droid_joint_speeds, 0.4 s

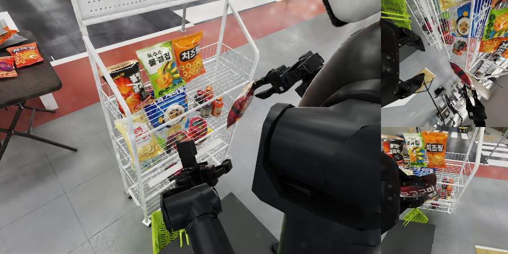R joints 27 -23 7 -147 -92 -17 -80, 342 -261 153, 56 -9 -83, -83 -12 -55, 20. L joints 23 24 -13 -119 23 44 -39, 251 25 30, 24 -83 -50, -67 -51 54, 79. Camera 16 443 716, 46 -49 -74, -66 -75 9

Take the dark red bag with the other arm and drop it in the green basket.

[-0.13, 0.05, 0.27, 0.31, 0.09, 0.12, 0.03, 1.00, -0.05, 0.02, -0.23, -0.02, -0.34, -0.20, 0.20, 0.19]
